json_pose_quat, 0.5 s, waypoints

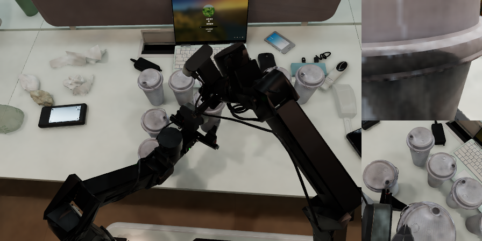R 378 26 329, 44 56 -70, 78 -62 0, 0. L 390 16 174, 80 -57 -17, -58 -82 1, 69. Camera -14 -17 930, 45 14 -88, 8 -99 -11
{"right": {"position": [0.378, 0.026, 0.329], "rotation": [0.170, -0.831, -0.400, -0.347], "gripper": 0.000}, "left": {"position": [0.390, 0.016, 0.174], "rotation": [0.201, 0.730, -0.228, 0.612], "gripper": 0.069}}

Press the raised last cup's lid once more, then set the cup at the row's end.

{"right": {"position": [0.383, 0.014, 0.344], "rotation": [0.172, -0.830, -0.358, -0.391]}, "left": {"position": [0.385, 0.012, 0.213], "rotation": [0.333, 0.651, -0.363, 0.578], "gripper": 0.050}}
